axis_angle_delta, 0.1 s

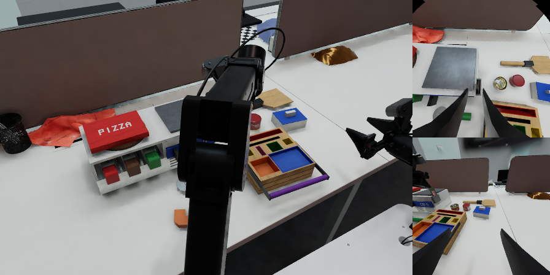R 243 -286 151, 99 12 -9, 11 -99 -3, 88. L 468 19 174, 71 2 -70, 2 -100 0, 25. Camera -113 349 631, 68 -35 -65, -45 -89 0

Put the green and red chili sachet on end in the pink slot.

left position: 0.7 -0.4 -1.1; rotation: -0.16 0.36 -0.92 1.0; gripper: 2.4
